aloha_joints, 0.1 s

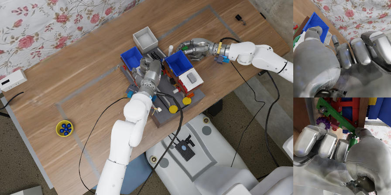R joints -55 -51 -13 -109 60 -26 7, 563 -118 208, 10 99 -2, -65 8 76, 11, tips -56 -151 233, -55 -170 234, -29 -143 139, -8 -143 134, 11 -149 126. L joints 0 67 56 -125 91 -31 -3, 589 88 304, 91 13 -39, 18 -98 10, 30, tips -65 147 220, -64 187 222, -33 153 124, -12 156 120, 8 161 112. Camera 275 271 1205, 20 -14 -97, -58 -81 0
[0.008, 1.178, 0.979, -2.181, 1.594, -0.547, -0.045, 0.31, -0.065, 0.147, 0.220, -0.064, 0.187, 0.222, -0.033, 0.153, 0.124, -0.012, 0.156, 0.120, 0.008, 0.161, 0.112, -0.963, -0.888, -0.231, -1.898, 1.040, -0.457, 0.130, 0.12, -0.056, -0.151, 0.233, -0.055, -0.170, 0.234, -0.029, -0.143, 0.139, -0.008, -0.143, 0.134, 0.011, -0.149, 0.126]

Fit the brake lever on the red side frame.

[0.008, 1.178, 0.979, -2.181, 1.594, -0.547, -0.045, 0.33, -0.064, 0.148, 0.220, -0.064, 0.187, 0.222, -0.033, 0.153, 0.124, -0.012, 0.156, 0.120, 0.008, 0.161, 0.112, -0.850, -0.887, -0.251, -1.850, 1.159, -0.659, 0.099, 0.00, -0.056, -0.151, 0.233, -0.055, -0.170, 0.234, -0.029, -0.143, 0.139, -0.008, -0.143, 0.134, 0.011, -0.149, 0.126]
